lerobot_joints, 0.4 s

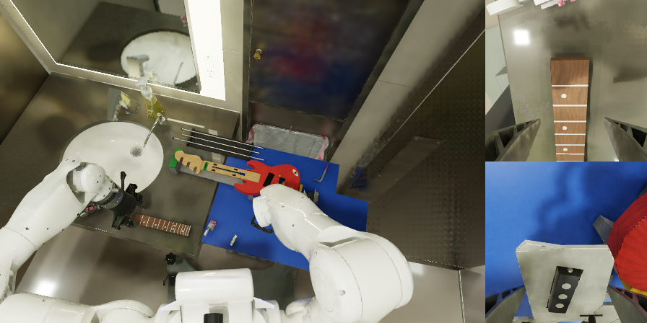R joints -103 87 106 -133 77 26 30, 326 -227 115, 21 -33 -92, 97 21 15, 57. L joints -57 -24 67 -104 147 -4 72, 346 282 68, -7 -25 -97, 97 -24 -1, 54. Camera 40 -39 1083, 44 -2 -90, -2 -100 1
{"right_j1.pos": -103.3, "right_j2.pos": 86.8, "right_j3.pos": 105.8, "right_j4.pos": -132.8, "right_j5.pos": 77.3, "right_j6.pos": 25.7, "right_j7.pos": 30.5, "right_grip.pos": 67, "left_j1.pos": -56.8, "left_j2.pos": -24.4, "left_j3.pos": 67.4, "left_j4.pos": -103.6, "left_j5.pos": 147.0, "left_j6.pos": -3.6, "left_j7.pos": 71.8, "left_grip.pos": 63}

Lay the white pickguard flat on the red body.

{"right_j1.pos": -101.4, "right_j2.pos": 87.1, "right_j3.pos": 106.6, "right_j4.pos": -130.0, "right_j5.pos": 63.2, "right_j6.pos": 15.9, "right_j7.pos": 31.7, "right_grip.pos": 19, "left_j1.pos": -56.8, "left_j2.pos": -24.4, "left_j3.pos": 67.4, "left_j4.pos": -103.6, "left_j5.pos": 147.0, "left_j6.pos": -3.6, "left_j7.pos": 71.8, "left_grip.pos": 62}
